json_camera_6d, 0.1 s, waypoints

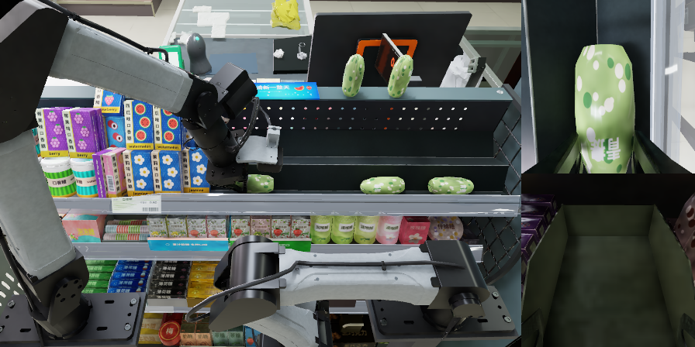R 83 298 870, -4 -30 95, 100 -5 3, 84. L -35 13 712, 31 53 79, -3 83 -55, 34. Camera 566, 1 -69 -72
{"right": {"position": [0.083, 0.298, 0.870], "rotation": [-0.035, -0.953, -0.301, 0.998, -0.046, 0.032], "gripper": 0.084}, "left": {"position": [-0.035, 0.013, 0.712], "rotation": [0.951, -0.150, -0.272, -0.027, 0.834, -0.552], "gripper": 0.034}}

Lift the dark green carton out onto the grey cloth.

{"right": {"position": [0.100, 0.322, 0.776], "rotation": [-0.099, -0.990, -0.104, 0.987, -0.111, 0.120], "gripper": 0.079}, "left": {"position": [-0.036, -0.033, 0.664], "rotation": [0.929, -0.054, -0.367, -0.142, 0.862, -0.487], "gripper": 0.028}}
